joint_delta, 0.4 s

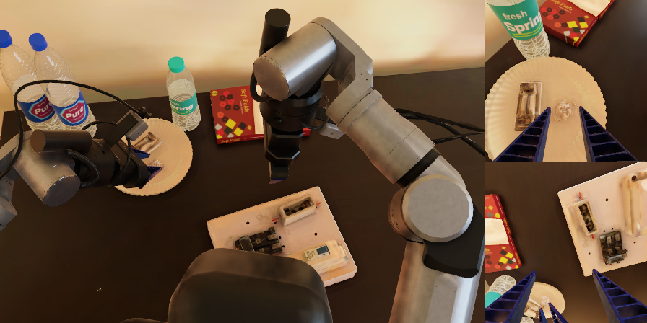R joints -120 -37 77 -58 -114 97 42, 430 -22 171, 1 3 -100, -98 -18 -1, 79. L joints -28 76 -12 -116 81 58 90, 457 223 62, 54 -45 -71, -63 -77 0, 41. Camera -41 -34 994, 49 7 -87, 14 -99 0

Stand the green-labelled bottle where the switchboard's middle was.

R519435490313490458578501 L442491501536511519501542
